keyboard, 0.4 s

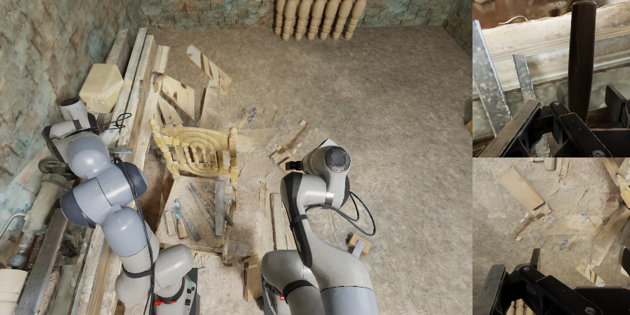R 260 853 535, -1 88 48, -100 0 -2, 88. L -626 1020 664, -2 99 -14, -13 -14 -98, 50. Camera 1357, 0 83 56, 100 0 0

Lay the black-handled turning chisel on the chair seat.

L> a1 f1
